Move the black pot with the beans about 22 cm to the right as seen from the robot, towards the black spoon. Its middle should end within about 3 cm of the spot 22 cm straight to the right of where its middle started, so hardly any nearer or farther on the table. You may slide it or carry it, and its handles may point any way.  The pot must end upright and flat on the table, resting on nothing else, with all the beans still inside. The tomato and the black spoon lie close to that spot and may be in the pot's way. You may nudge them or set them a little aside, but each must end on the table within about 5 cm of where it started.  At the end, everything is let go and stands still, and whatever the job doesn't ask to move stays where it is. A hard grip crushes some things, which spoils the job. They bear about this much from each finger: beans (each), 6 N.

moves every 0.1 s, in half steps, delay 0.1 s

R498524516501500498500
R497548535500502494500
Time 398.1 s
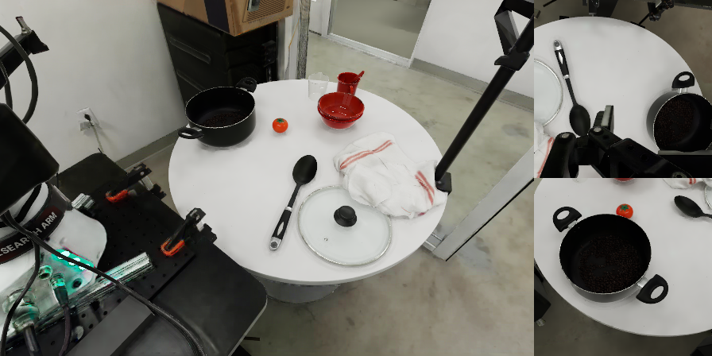C549 R487536379474597498421480558089e417443306

R495570552501502492492
R490584563499504491492
R489588565500504494493
R491566550500504496500
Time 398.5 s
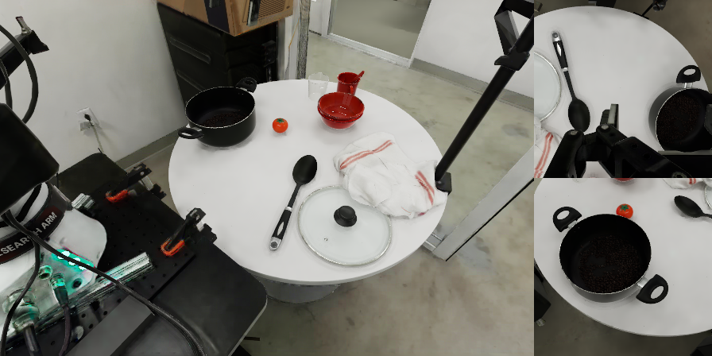C549 R487545385478597498420483558080e419443309

R493564551501506496500
R494564553502506494500
R493572560503506493500
R492558548502506494500
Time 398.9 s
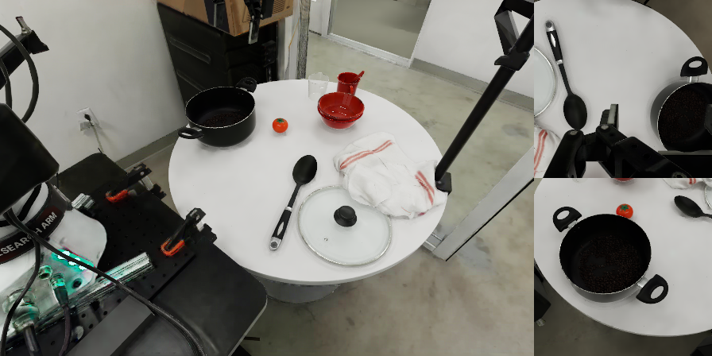C549 R486555391480598497420485558081e422444315

R490562552502506494492
R491566555504506495492
R491572561504506495493
R492560548503506497500
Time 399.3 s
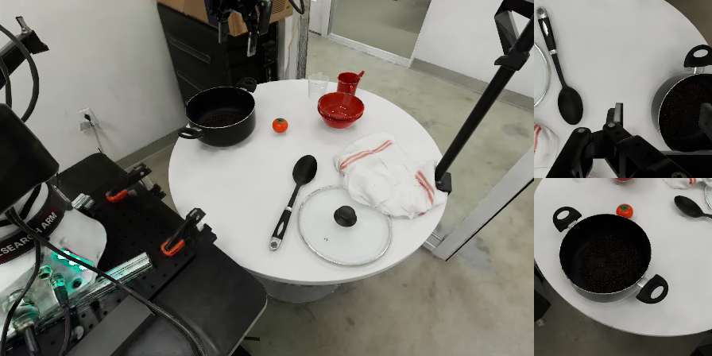C549 R485564398483599498420488559072e426446321

R491564550501506496500
R493566555502506494500
R495572562503506493500
R496556554502506494500
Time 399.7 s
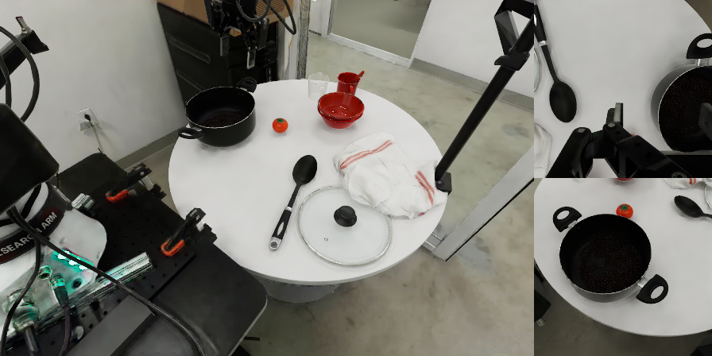C549 R484574405485599498420489560072e429448328

R495560556501506496492
R500564560502506494492
R499572566502506494494
R499558556501504496500
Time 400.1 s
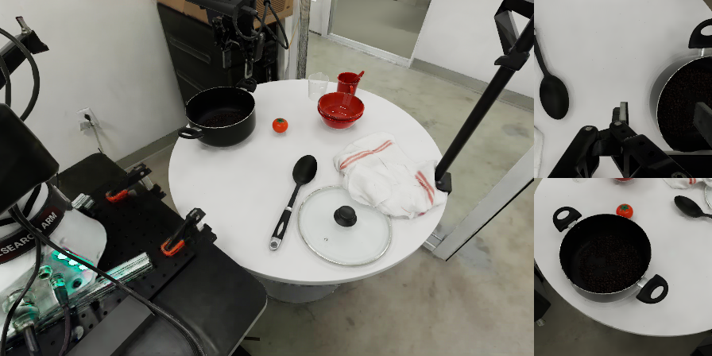C549 R482583411488599499421491560064e432451334

R499564558501504496500
R502568559502506494500
R503576564503506493500
R501562552502506494500
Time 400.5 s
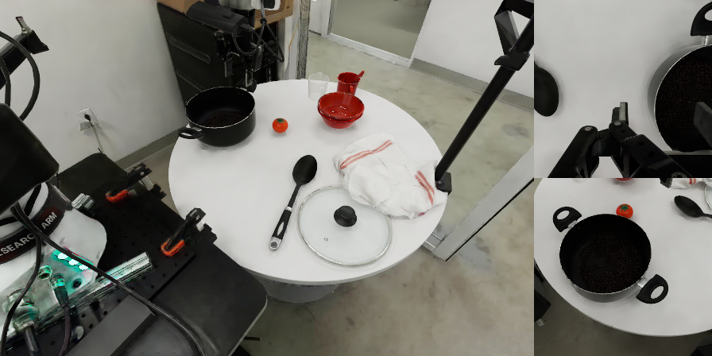C549 R482593417490599499421493561065e435456342

R501568552500504494492
R502572550500504494492
R503582553501504492493
R504566545500504494500
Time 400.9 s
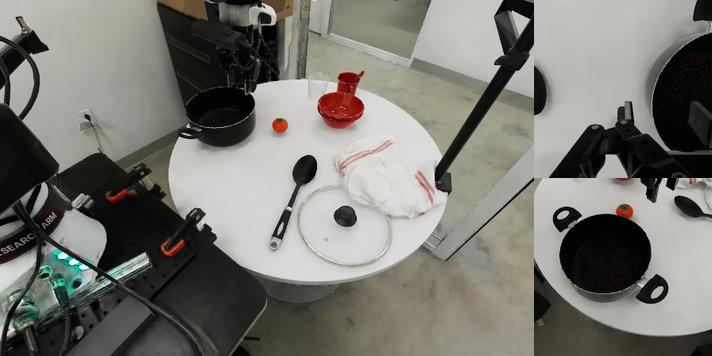C549 R481603423492600499421494562056e437462349

R506570539500504494500
R507566535501504492500
R509564532501504492500
R508558529501504492500
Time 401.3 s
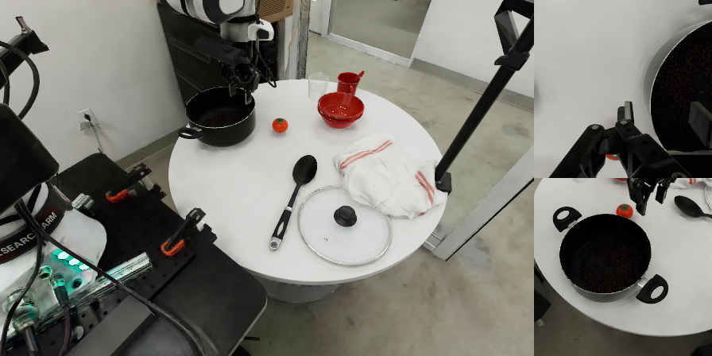C549 R480613427494600500422496563056e439468356

R507544524500502494500
R509536521500502494492
R511528515501502492492
R510524513501502492494
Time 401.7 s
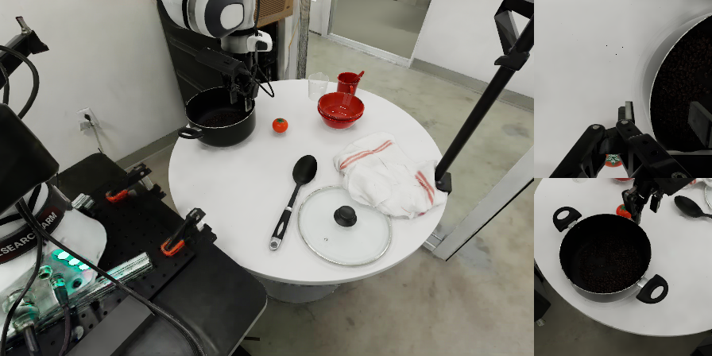C549 R480621430495600500422496563052e440473360

R509522510501502492500
R509522510499502493500
R510522508499502493500
R512522509499502491500
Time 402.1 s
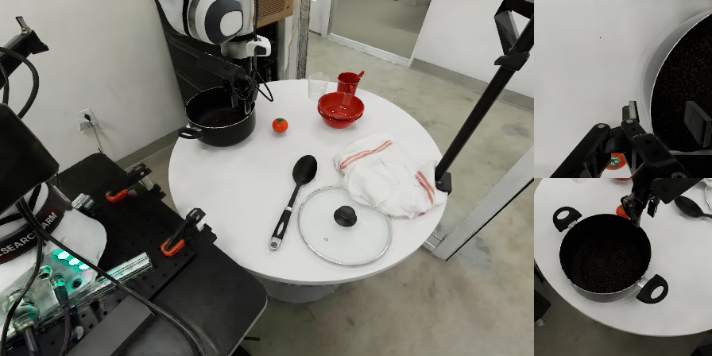C549 R479624430497600500423497563048e441475362

R512516509501502492500
R512510509500502494500
R510504506
R512500507
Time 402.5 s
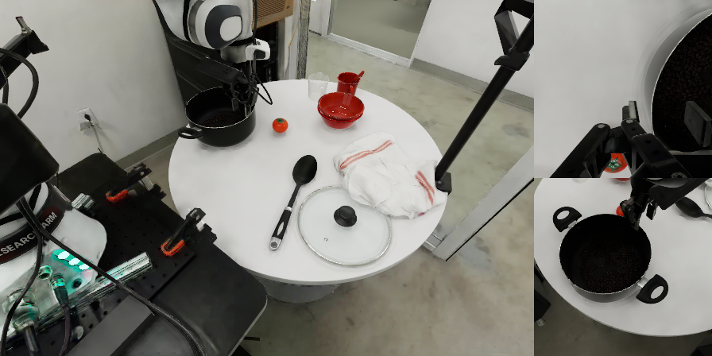C549 R480626430498600500423498564048e440477363

R510500506
R510500506
R507502505
R505502504
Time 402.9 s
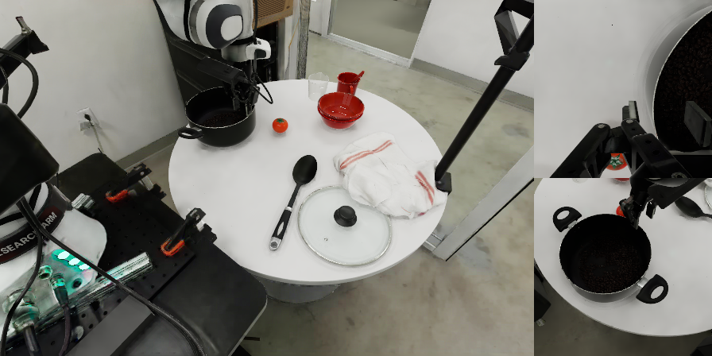C549 R480626431499600500423499564048e440477363

hold
hold
hold
hold
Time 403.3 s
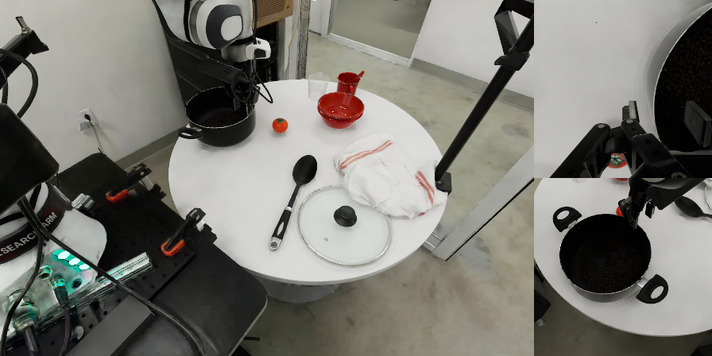C549 R481626431500600500423500564048e440478364

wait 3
R498516499
R498534499
R498556499
R499574502
R499574504
R499570508
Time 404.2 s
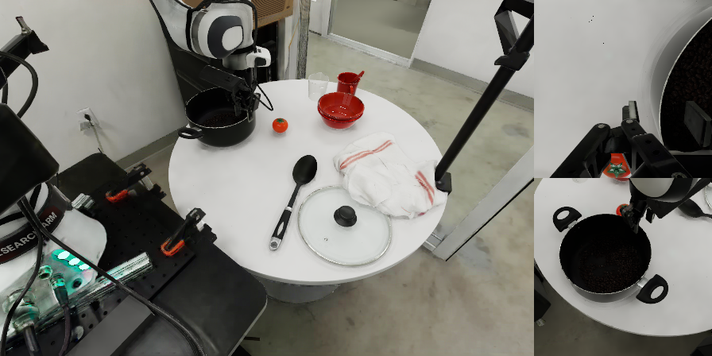C549 R481633430501600500423501564048e441481366

R498552510501500503460
R497536512501500503460
R501520507501500503462
R508508501503500503473
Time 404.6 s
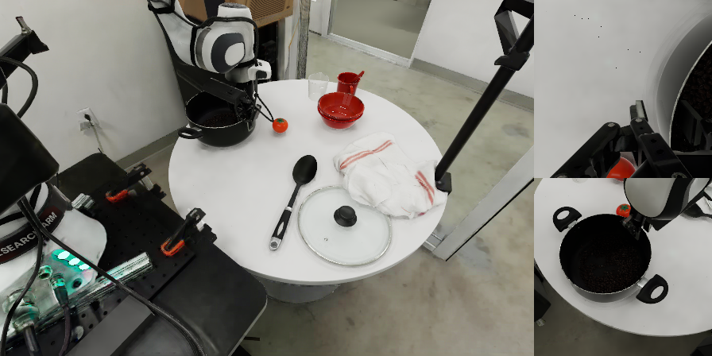C549 R481641430501600499423502564031e443487369

R523502485503500503483
R538500470503500503494
R556498451
R571500436
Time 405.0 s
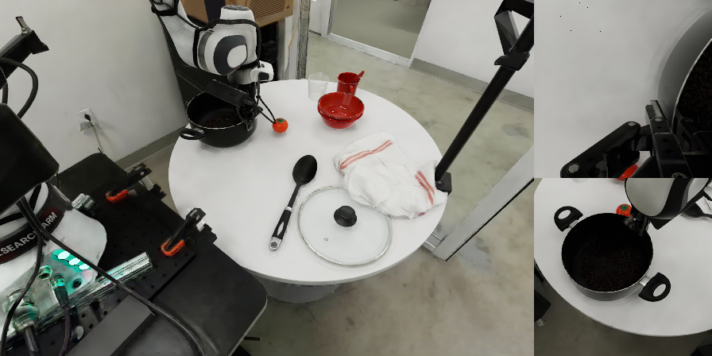C549 R484642430501600499424501565008e444488369

R562500441
R563498435
R561498434
R562498430
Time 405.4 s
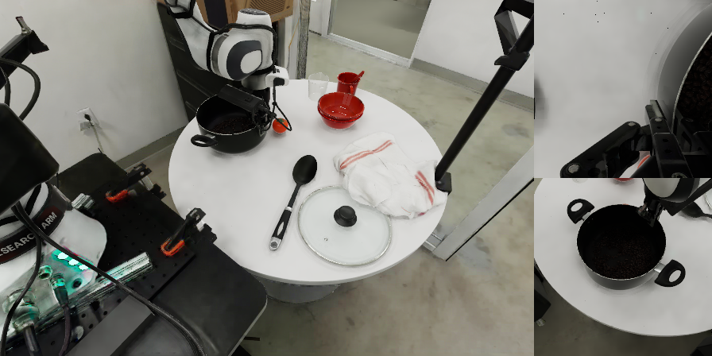C549 R495642422501600499424501565009e450488366

R566496425
R572496423
R572494421
R572494423
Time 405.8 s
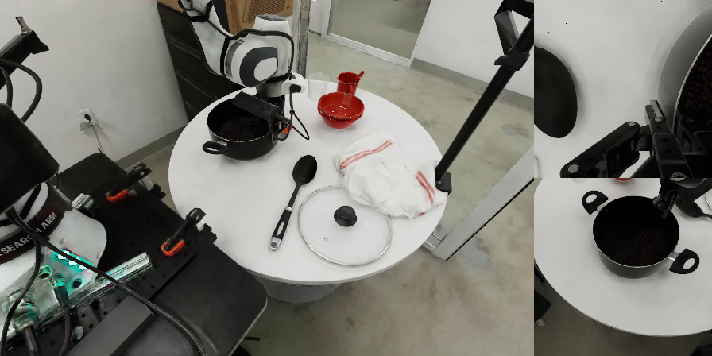C549 R505643413501600499424501565009e455488362

R572494423
R557494437
R555494442
R553494448
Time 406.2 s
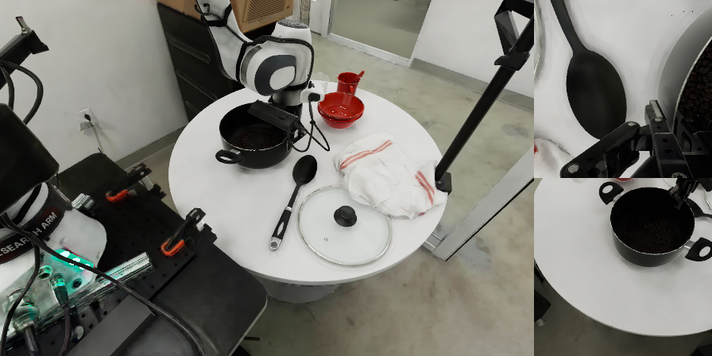C549 R516643403501600499424501566009e461488357

R547494456
R543494461
R534496468
R527496474
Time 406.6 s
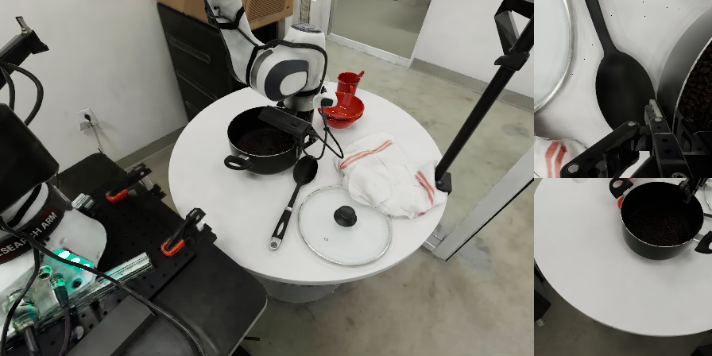C549 R522642397501600500424501565009e464488354

R511498489
R496500500
R486500507
R480500513
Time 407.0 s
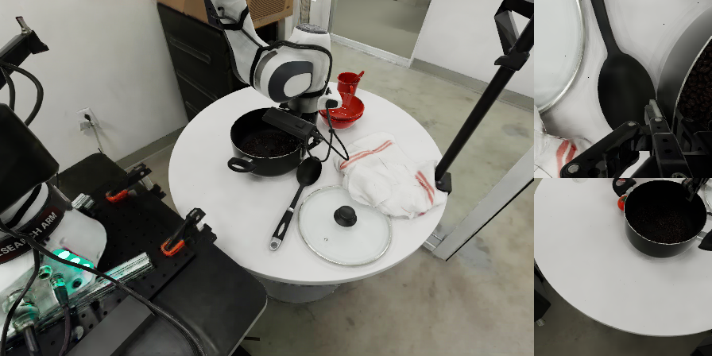C549 R524642396501600500424501565009e465488353

R476500516
R477500515
R481496510501498503534
R483494506501500503534
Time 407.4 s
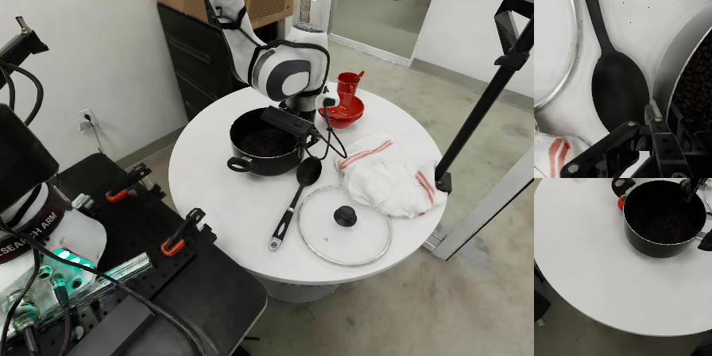C549 R523642397501600500423501564010e464488354

R485474505501500503537
R486456503501500503528
R486416499501500503532
R482380491499500504522
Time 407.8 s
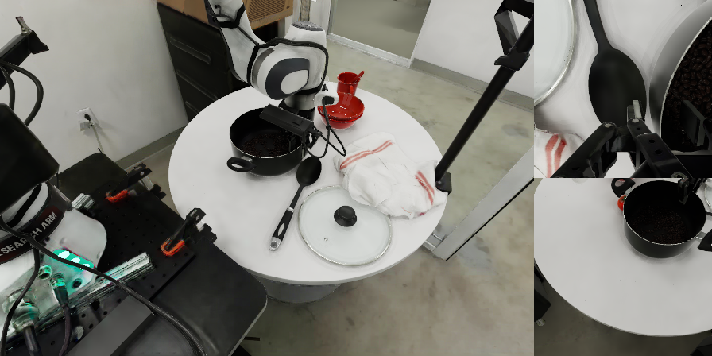C549 R523641399502600501423501564045e463487354

R466352471498502506526
R451338455498502506517
R450374452498500506527
R437390441498500506519
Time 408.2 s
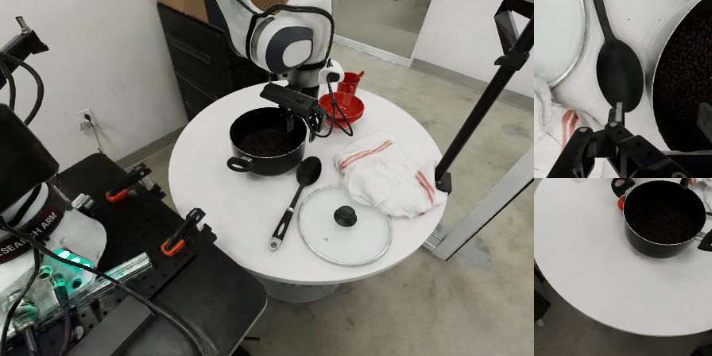C549 R523624399502600501423501564075e458477350

R430402431496500505510
R437430441496500505500
R449450454
R461468469
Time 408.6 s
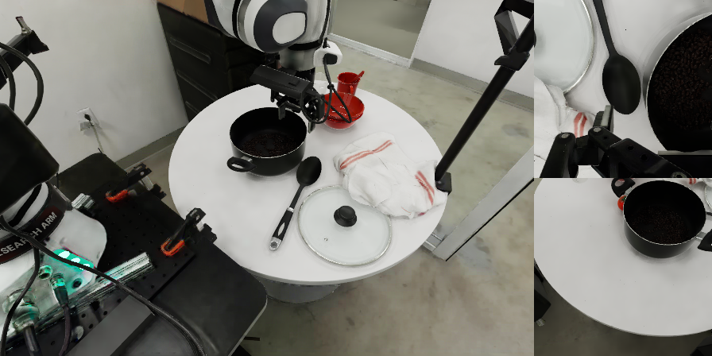C549 R519613393502600501423501564089e452466344

R468480477
R473486481
R480486486
R488488491
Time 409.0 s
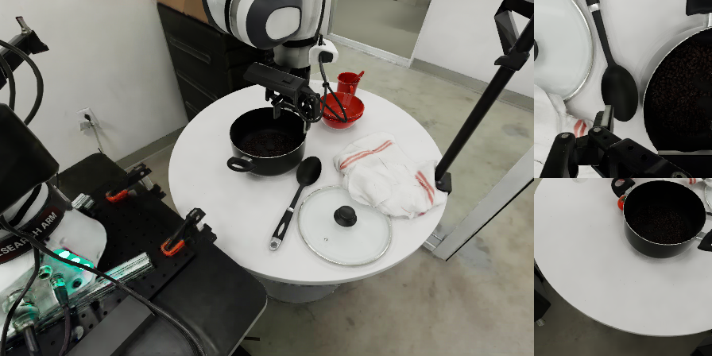C549 R515611391501600500423500564089e450463341

R495490496
R500494500
R502500501
R501504503
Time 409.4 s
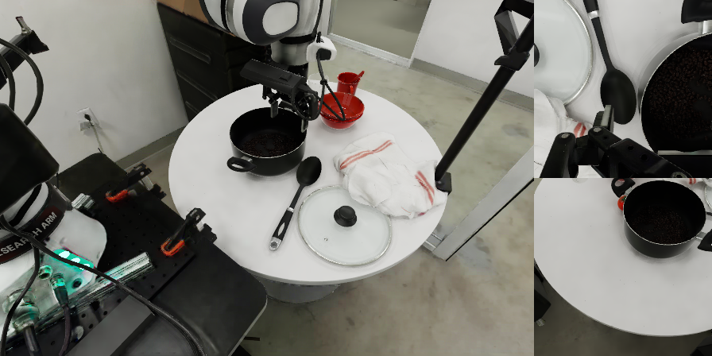C549 R514609390500600500423500564089e449462340

R501504503
R503504503
R503504503
R504504501
R504504501
R504504501
R504504501
R504504501
R504504501
R504504501
R504504501
R503504503
R503502503
R505500504
R505500504
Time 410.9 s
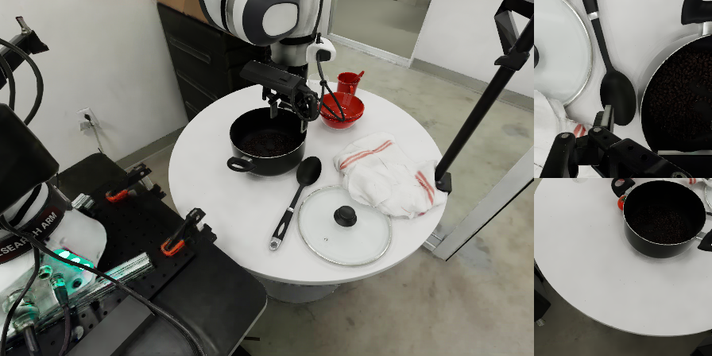C549 R514609390500600500423500564089e449462340

R503500503
hold
hold
hold
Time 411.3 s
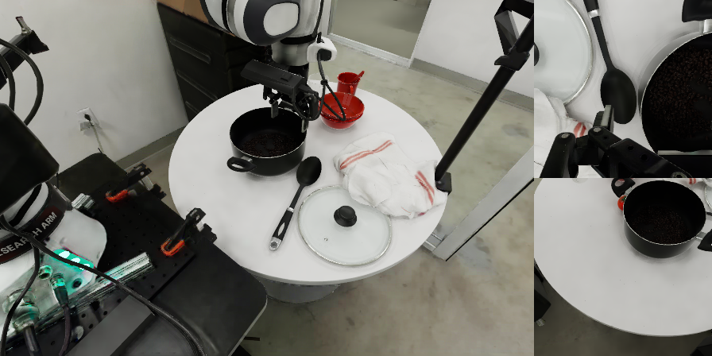C549 R514609390500600500423500564089e449462341

hold
hold
hold
hold
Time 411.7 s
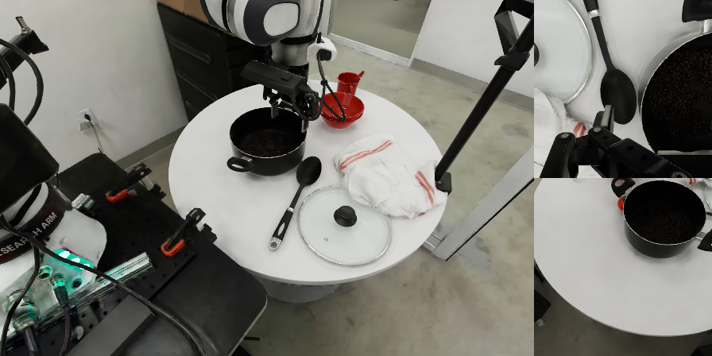C549 R514609390500600500423500564089e449462341

hold
hold
hold
hold
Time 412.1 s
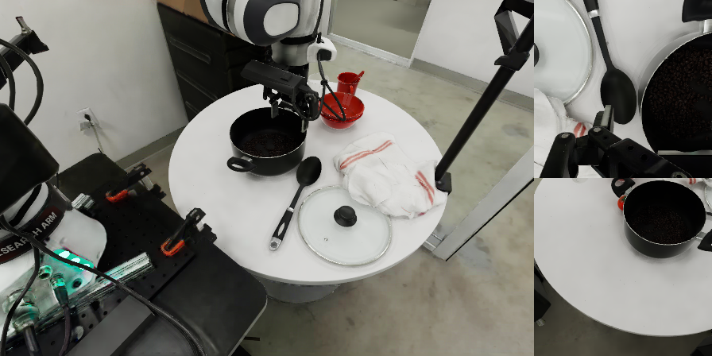C549 R514609390500600500423500564089e449462341

hold
hold
hold
hold
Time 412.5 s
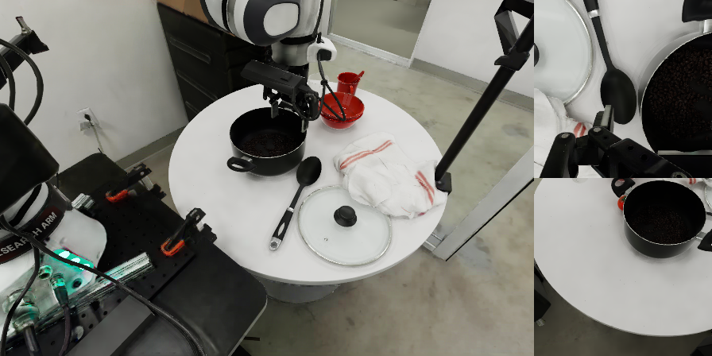C549 R514609390500600500423500564089e449462341

done
